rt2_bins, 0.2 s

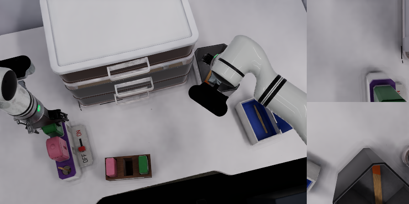R 461 -220 123, 34 -17 -92, 70 71 13, 57. L 392 251 139, 0 0 -100, 8 -100 0, 33. Camera 159 27 978, 27 -6 -96, -21 -98 0

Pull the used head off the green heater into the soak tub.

0 128 128 128 128 128 128 19 128 128 128 128 128 129 255
